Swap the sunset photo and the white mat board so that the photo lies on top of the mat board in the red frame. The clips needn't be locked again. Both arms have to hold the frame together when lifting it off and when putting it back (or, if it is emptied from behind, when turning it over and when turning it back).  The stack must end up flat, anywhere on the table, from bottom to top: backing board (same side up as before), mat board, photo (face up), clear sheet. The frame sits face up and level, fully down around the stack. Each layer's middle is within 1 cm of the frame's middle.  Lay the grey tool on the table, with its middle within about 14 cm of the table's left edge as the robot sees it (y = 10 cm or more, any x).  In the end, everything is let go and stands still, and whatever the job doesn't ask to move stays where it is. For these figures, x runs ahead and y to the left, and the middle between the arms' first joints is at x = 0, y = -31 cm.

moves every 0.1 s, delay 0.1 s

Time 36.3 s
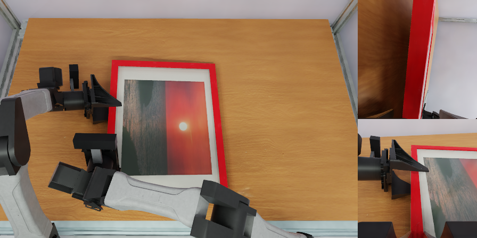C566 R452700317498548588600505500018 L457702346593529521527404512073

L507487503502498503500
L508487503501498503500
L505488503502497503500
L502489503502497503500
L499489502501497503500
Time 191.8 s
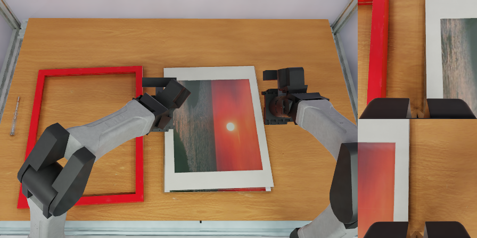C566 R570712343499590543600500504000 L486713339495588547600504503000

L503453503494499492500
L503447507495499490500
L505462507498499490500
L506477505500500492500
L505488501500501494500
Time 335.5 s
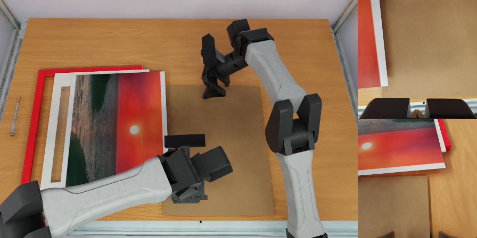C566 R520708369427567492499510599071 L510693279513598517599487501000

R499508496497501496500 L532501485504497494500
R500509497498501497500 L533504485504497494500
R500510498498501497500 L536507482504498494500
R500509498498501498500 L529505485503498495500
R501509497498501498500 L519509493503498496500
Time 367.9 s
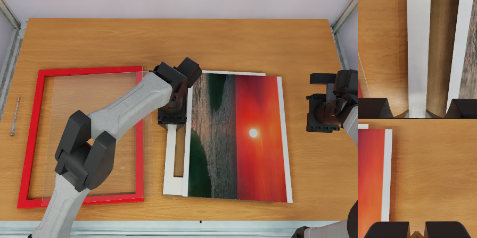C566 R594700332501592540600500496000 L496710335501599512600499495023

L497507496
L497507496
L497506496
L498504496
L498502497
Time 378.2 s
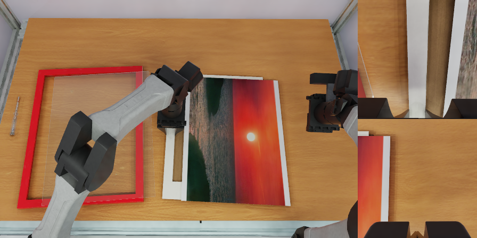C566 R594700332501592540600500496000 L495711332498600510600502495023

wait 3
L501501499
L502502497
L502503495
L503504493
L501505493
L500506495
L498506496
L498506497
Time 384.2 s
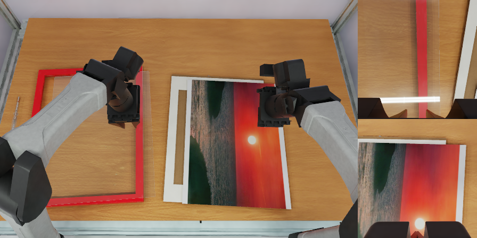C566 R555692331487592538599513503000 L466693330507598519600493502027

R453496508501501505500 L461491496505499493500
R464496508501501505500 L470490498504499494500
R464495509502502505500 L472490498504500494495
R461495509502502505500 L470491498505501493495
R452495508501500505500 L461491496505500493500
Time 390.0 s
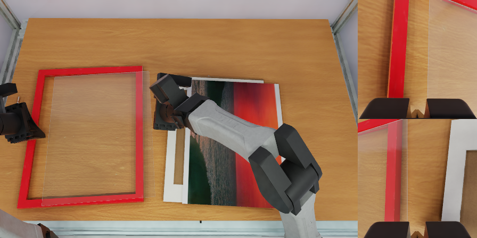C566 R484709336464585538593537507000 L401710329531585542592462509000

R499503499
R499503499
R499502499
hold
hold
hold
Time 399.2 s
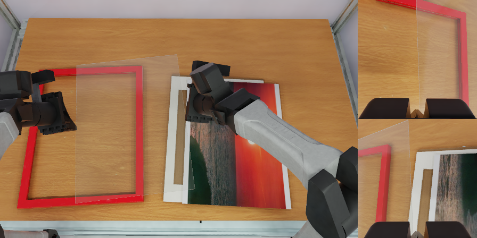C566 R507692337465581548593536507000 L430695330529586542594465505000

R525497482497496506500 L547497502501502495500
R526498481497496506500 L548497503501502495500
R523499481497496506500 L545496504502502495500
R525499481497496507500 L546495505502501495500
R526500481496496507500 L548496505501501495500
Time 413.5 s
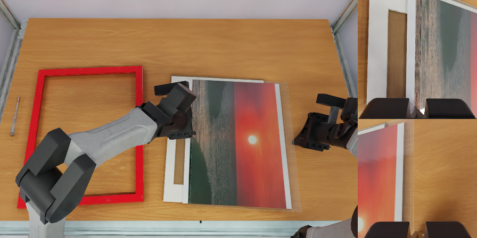C566 R587712325471584547594535496000 L511710330538586535592461496000

R511500500502500499500 L487500503497499501500
R513501500502501498500 L484500505497499502500
R513501499501501497500 L485500505498498502500
R510503499500502496500 L488500507501498502500
R507504499499502496500 L490501508502498503500
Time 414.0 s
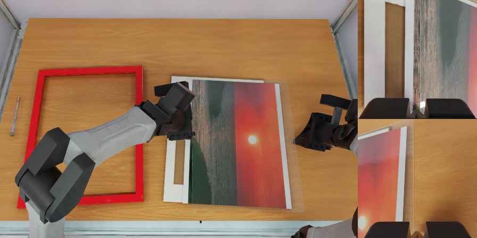C566 R588711326468581549593538498000 L511710328540586531591459496000

R507503499498502496500 L489501508502497503500
R507503499498502496500 L489501508502497503500
R508503499498502496500 L489502508502497503500
R507503499498502496500 L489502508502497503500
R507503499498502496500 L489501508502497503500
R508503499498502496500 L489502508502497503500
R507503499499502496500 L490502508502498503500
R507503499499502496500 L491501506502498503500
R507503499499502496500 L492501505502499503500
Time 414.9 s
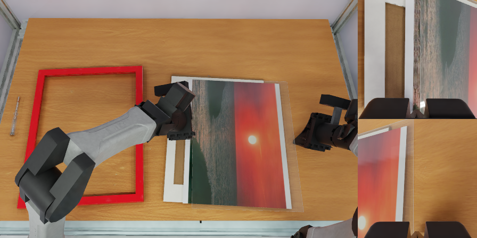C566 R587711326468581548593538498000 L511710328540586531591459496000

R507502499499502496500 L492501504502499503500
R507502499499501497500 L493501504501499502500
R506501500 L494501503
R505501500 L495501502
R504501500 L497501500
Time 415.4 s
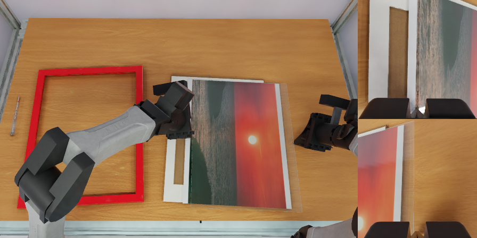C566 R588712325470583548593536497000 L510710329539586532592460496000

R504501500 L498501499
R503500500 L498500499
R502500500 L498500499
L498501499
L498502499
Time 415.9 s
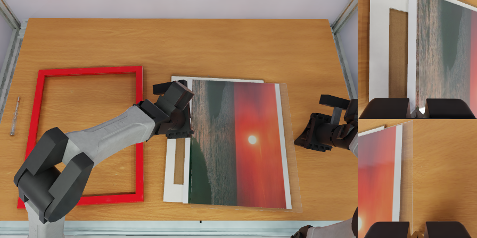C566 R589712325471583548594535496000 L510709330539586533591460496000

L498502499
L499502498
L499502498
L499502498
R503500502497500495500 L497488498
R506500504493500490500 L494474498
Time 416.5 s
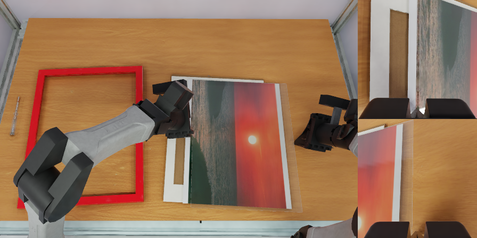C566 R589712325471583547594535496000 L509709329538587532592461496000

R507500506495500491500 L491460502502500500514
R506499509499500493500 L491450509505500498506
R504500506500500496500 L489447511506500497500
R502500506 L493462510505500497500
R500499506 L484478509504500499508
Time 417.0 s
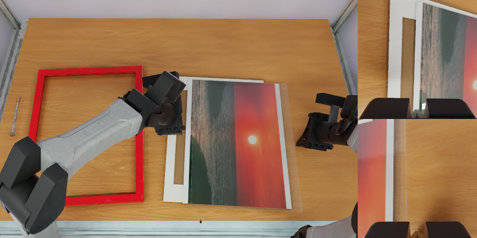C566 R590713324477588542596528494000 L502696328536588532593463498000

R500499506 L473491505503500502507
R500499506 L462496503503499504505
R500499506 L468500499502500504500
R500499506 L467504498501500505506
R500499505 L464507497501500506506
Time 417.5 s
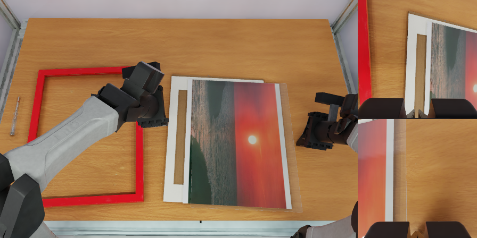C566 R590713325478588541596526494000 L491690331534586538593464498007

R500499503 L457508497501500506500
L466506498501500505500
L466504498501501505505
L464505497501501506505
L457506497501500506500
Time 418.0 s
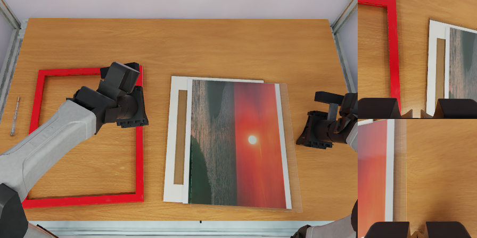C566 R591713326478588542596526495000 L476690331528587541595469499014

L467506497500500505500
L467506497500501505505
L465506497500501505505
L457507496500501506500
L468506496500501505500
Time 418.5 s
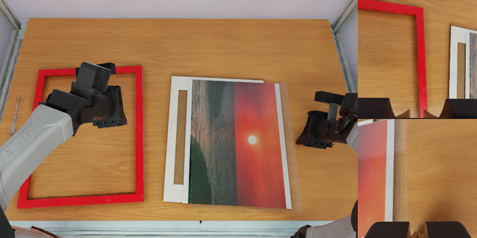C566 R591713326479588542596526495000 L460690332522587544597475502021

L469506496500502505505
L466506496500502505505
L458507496500501505500
L469506496500501504500
L471506496500502504506
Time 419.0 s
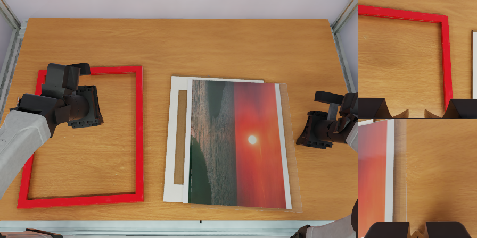C566 R591713326479588542596526495000 L444689332514587547598482504025

L469506496500503504506
L461507496500502504500
L471506497500503502500
L473506497500503502505
L472506498500503502505
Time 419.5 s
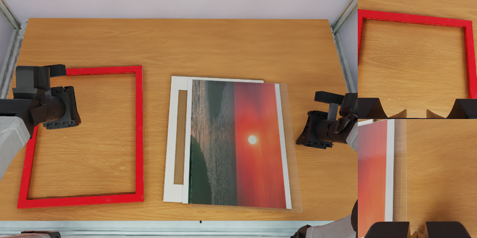C566 R591713326478588542596526495000 L428689332507587550599488506032

L465506498501503503500
L474506499501503502500
L474505499501504502505
L471504500501504502505
L464504501502503502500
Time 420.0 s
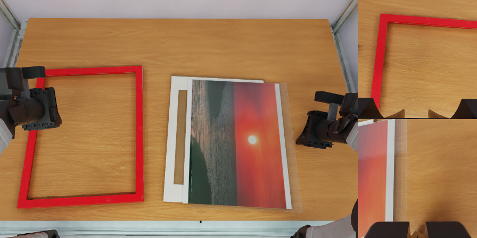C566 R591713326478588542596526495000 L414689331502586551599493508039

L474504502502503502500
L475507504502504502506
L473510504502504502506
L469512503501503502500
L475515502500503501500
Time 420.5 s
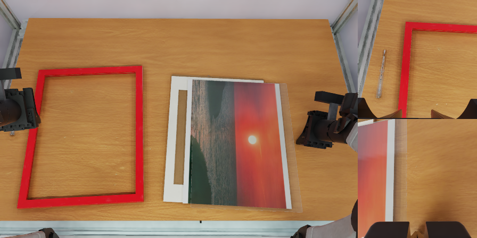C566 R591713326478588542596526495000 L398688332495583555599499510046

L488524502498504499500
L497529503498504498500
L503533500496504496500
L505532498495503495500
L504528499496502496500
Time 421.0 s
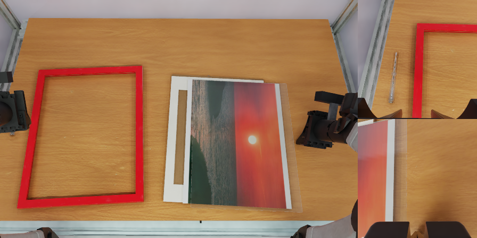C566 R591713326478588542596526495000 L392692332493582557600503509046

L504525500497502496500
L504525499497502496500
L504526499497502496500
L504526499497502496500
L505523498496502495500
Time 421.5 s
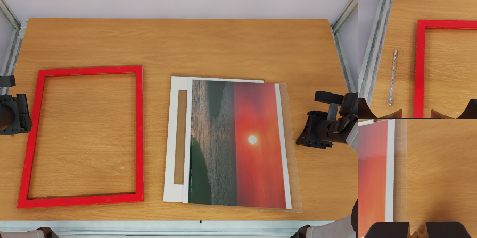C566 R591713326478588542596526495000 L391696333492582557600503509046

L506520498496502495500
L506517499497502496500
L506516499497502496500
L506516499497502496500
L506516499497502496500
L506514499497502496500
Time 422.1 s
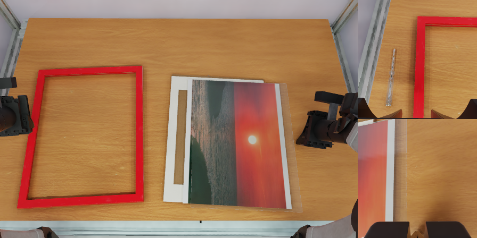C566 R591713326478588542596526495000 L391699332494583556600502509046

L504508499499501498500
L502502501
hold
hold
hold
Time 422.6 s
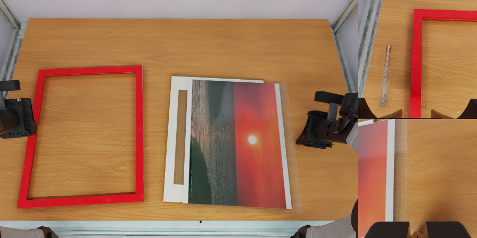C566 R591713326478588542596526495000 L392702332497584555600499507046

L499506501500500500495
L499511501500500500495
L500513499
L500515497
L499513499
L499512499
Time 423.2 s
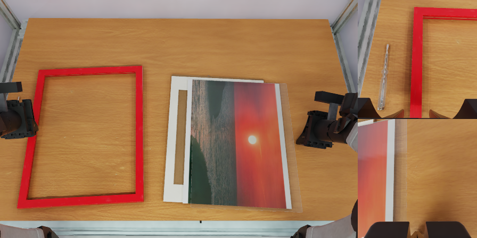C566 R591713326478588542596526495000 L392705333496583556600499507041

L499511498
L499510497
L499510498
L499510498
L499508497
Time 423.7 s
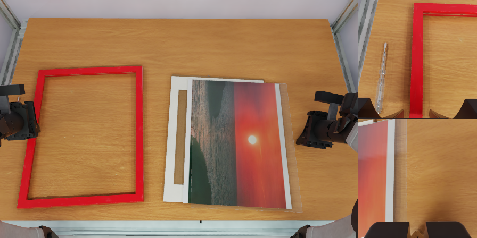C566 R591713326478588542596526495000 L392708333497583556600499507041

L499505497
L499503498
L498502499
L498502499
L499502499
L499501499
hold
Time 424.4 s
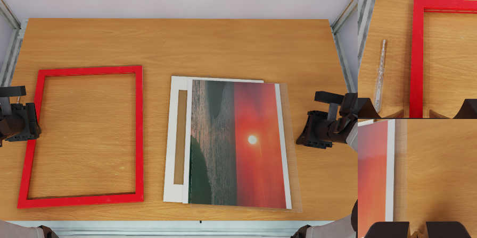C566 R591713326478588542596526495000 L392710333497583555600499507041

hold
L499501499500500500486
L499501499500500500486
L500501499500500500495
hold
hold
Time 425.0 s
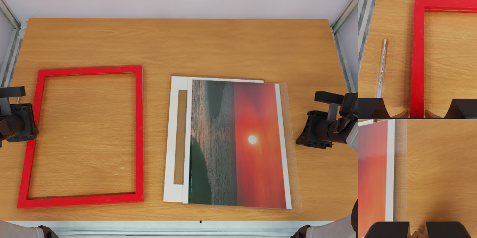C566 R591713326478588542596526495000 L392710332497584555600499507027

hold
hold
L500499501500500500491
L500499501500500500491
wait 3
L500499501500500500481
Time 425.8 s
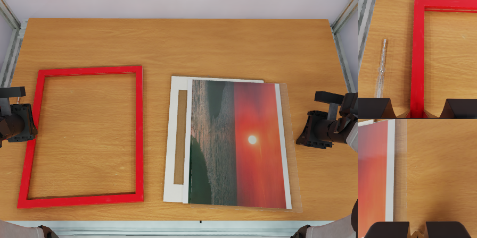C566 R591713326478588542596526495000 L392710332497584555600499507020

L500499501500500500481
L500499501500500500483
L500499501500500500483
L500499501500500500483
L505499503500501500490
L510499506500502500490
L516499510500504500490
L522499514500506500490
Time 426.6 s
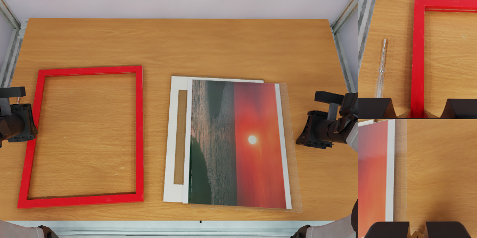C566 R591713326478588542596526495000 L392710332497584555600500507018

L526499517500507500490
L525499516500506499490
L521499513500504499490
L518499511500503499490
L517499510500503499490
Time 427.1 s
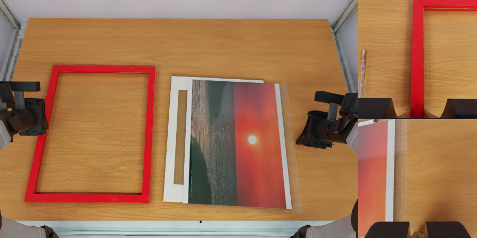C566 R591713326478588542596526495000 L399710337500584555600500499018

L516499509
L515499508501503499490
L512499507
L512499506
L514499505
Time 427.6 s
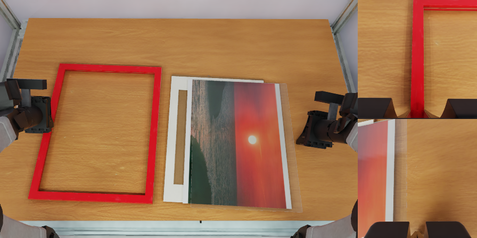C566 R591713326478588542596526495000 L403710338502584554600500497018

L515499504
L512499504
L508499503
L506499502
L506499502
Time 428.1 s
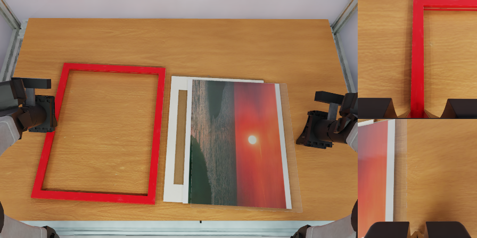C566 R591713326478588542596526495000 L405710339502584554600500495018

L506499502
L505499502
L503499501
hold
hold
hold
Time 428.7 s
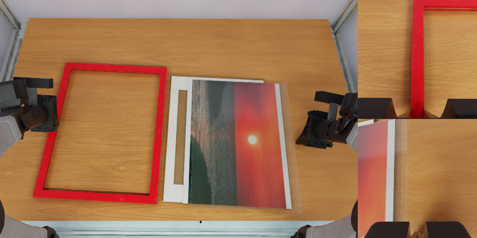C566 R591713326478588542596526495000 L406710339503584554600500495018

hold
hold
R495500500499500501500 L505500500
R489500500498500501500 L509500500
R482500500497500502500 L512500499
R478500500497500502500 L513500498
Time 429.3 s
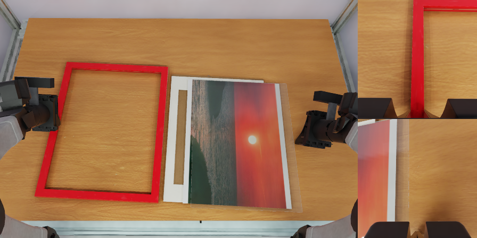C566 R589713326477588541596527496000 L408710340503583555600500495018

R479500500496501501500 L512500496
R480500499496502501500 L512500495
R481500499496502501500 L510500494
R482500500497502500500 L509500494
R482500500497502500500 L507500495
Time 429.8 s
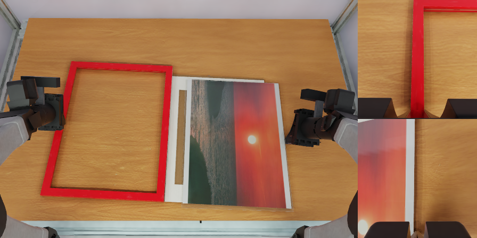C566 R581713326475589538596528496000 L411710341502583556600500496018

R481500500497502500500 L506500495
R481500500497502500500 L505500495
R482500500497503500500 L505500495
R483499500498503500500 L504500495
R485499500498502500500 L502500495
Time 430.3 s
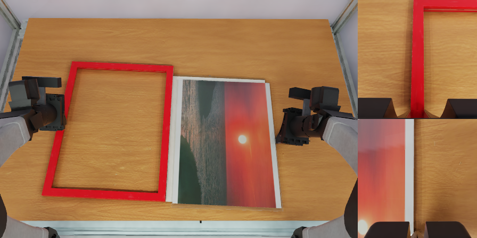C566 R573713326475590535596528496000 L412710340502583556600500496018

R486499501 L500500496
R487500501 L498500497
R488500501 L498500497
R485499500499501504500 L499500497
R482498500499500506500 L499500497
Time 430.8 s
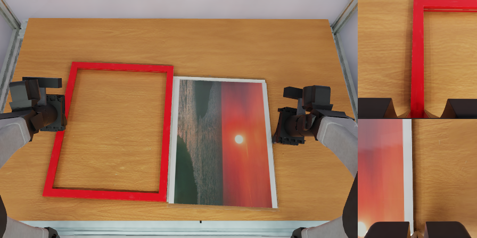C566 R572713326479592534597524494000 L412710340502583556600500496018

R481498500499499507500 L498500497
R480498500500498507500 L498500497
R480498500500498508500 L499500497
R480498500500498508500 L499500498
R484499500500499506500 L498500498
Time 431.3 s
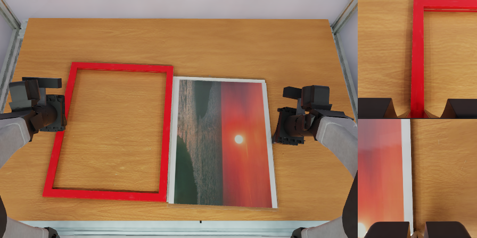C566 R571713326480592534597523493000 L412710340502583555600500496018

R487499501500499505500 L498500499
R488499500500499505500
R487499501500499505500
R487499501500499505500
R487499501500499505500
R487499500500499505500
R487499501500499505500
R488499501500499505500
R489499500500499505500
R491499500500500504500
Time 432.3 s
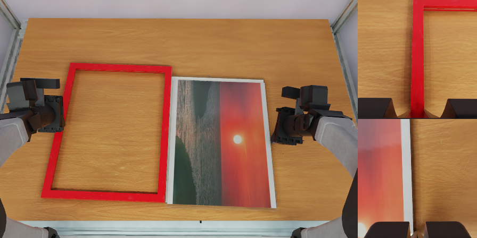C566 R570713326480592534597524493000 L411710339502584555600500496018

R492500500500499504500 L502500502
R493500500500499504500 L502500502
R493500499500499504500 L502500502
R494500499499499503500 L503500502
R494500499499499503500 L503500502
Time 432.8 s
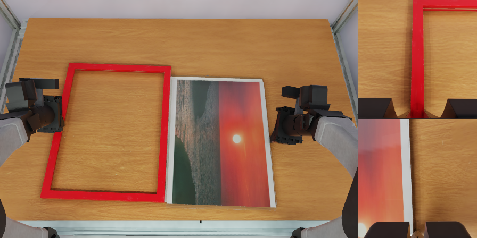C566 R570713327479591535597525493000 L411710339502584555600500497018

R495500499 L503500502
R495500499 L503500502
R495500499 L503500502
R495500499 L503500501
R495500499 L503500502
R495500499 L503500501
R495500499 L503500501
R495500499 L503500501
R499500499 L502500501
R504500499 L502500501
R508499499 L502500501
R512499498 L502500501
R513497507 L502500501
R514494517
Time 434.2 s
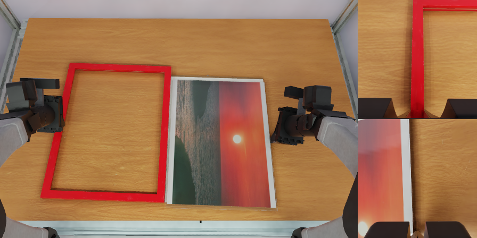C566 R570712326475591534596529493000 L411710339502584555600500496018

R513492532
R514490542503500497500
R513492549505500497500
R512494549505500496500
R513500538503501495500
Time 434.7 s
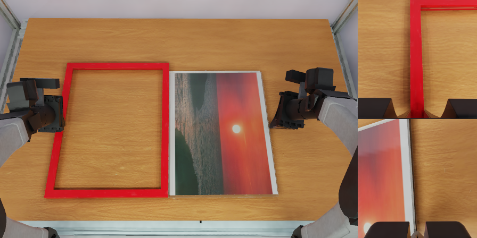C566 R570709340472589535595532495000 L411710339501584555600500498018

R513504535501501494500
R512506537501502493500
R513506535501502493500
R512506533501502493500
R512506531500502493500
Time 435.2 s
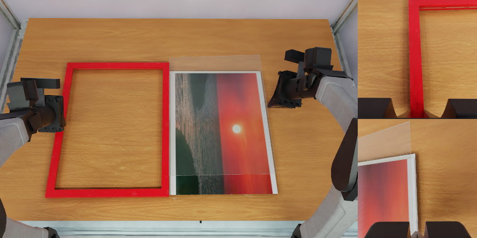C566 R570707355470587540594533497000 L411710339502583555600500496018

R512507529500502493500
R512508524500502493500
R513510519499502493500
R513513515499502492500
R513514512498502492500
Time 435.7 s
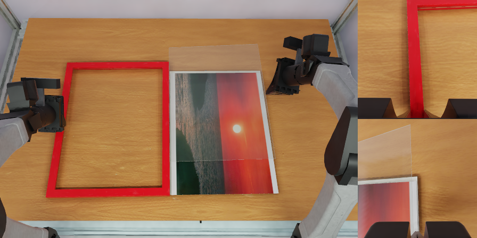C566 R570707366470585543594534498000 L411710339503583555600500496019

R514514510498502492500
R514514510498502492500
R514515509498502492500
R514516508498502492500
R514516506498502492500
